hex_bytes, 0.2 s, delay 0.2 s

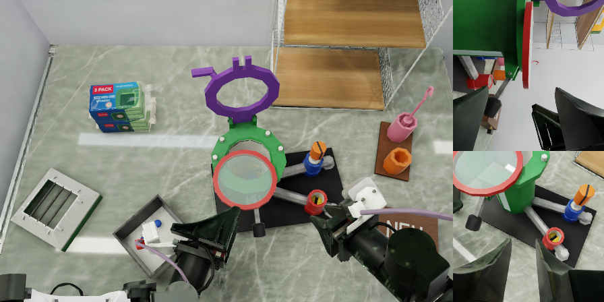R 154 668 190, -54 34 77, 82 0 57, 29. L -13 699 188, 31 7 95, 3 -100 7, 80. Camera 869, -3 90 43, 100 3 0

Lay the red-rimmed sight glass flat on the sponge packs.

800800800800800800A5D8077F48357D780381D542
